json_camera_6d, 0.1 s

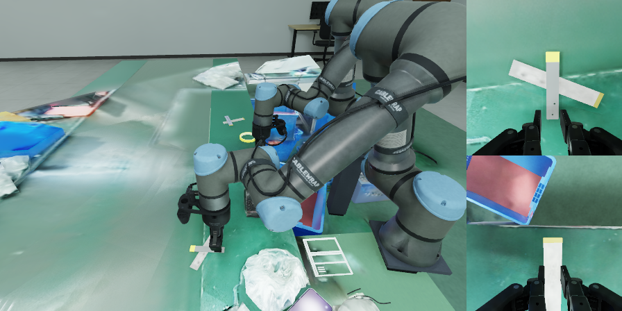R 114 12 1037, 0 83 56, 9 56 -83, 24. L -44 258 695, 1 83 56, 4 -56 83, 28. Camera 642, -1 -83 -56
{"right": {"position": [0.114, 0.012, 1.037], "rotation": [0.996, -0.052, 0.074, 0.091, 0.557, -0.825], "gripper": 0.024}, "left": {"position": [-0.044, 0.258, 0.695], "rotation": [-0.999, -0.016, 0.041, 0.043, -0.558, 0.829], "gripper": 0.028}}

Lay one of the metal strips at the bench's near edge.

{"right": {"position": [0.121, 0.037, 1.022], "rotation": [0.999, -0.031, 0.042, 0.052, 0.559, -0.827], "gripper": 0.014}, "left": {"position": [-0.044, 0.258, 0.695], "rotation": [-0.999, -0.017, 0.041, 0.043, -0.557, 0.829], "gripper": 0.029}}
